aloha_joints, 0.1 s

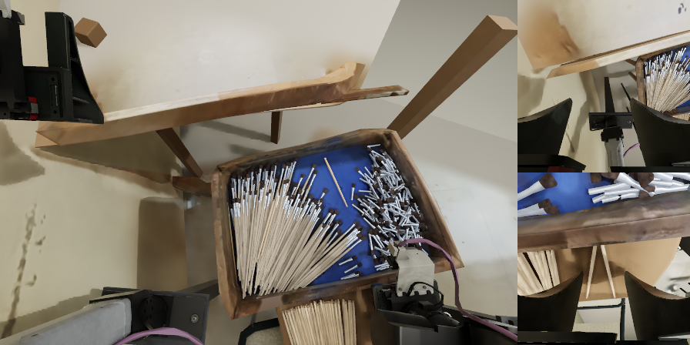R joints 86 108 67 -47 11 78, 23 -75 17, 19 2 -98, 14 -99 0, 62. L joints 12 85 111 -88 6 11, 274 444 320, 48 -1 -88, -1 -100 0, 87. Camera 111 176 577, 34 5 -94, 6 -100 -3
[0.204, 1.489, 1.936, -1.529, 0.108, 0.188, 1.00, 1.493, 1.877, 1.161, -0.818, 0.189, 1.353, 0.72]

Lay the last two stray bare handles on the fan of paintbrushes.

[0.204, 1.489, 1.936, -1.529, 0.108, 0.188, 1.00, 1.497, 1.892, 1.163, -0.821, 0.192, 1.351, 0.72]
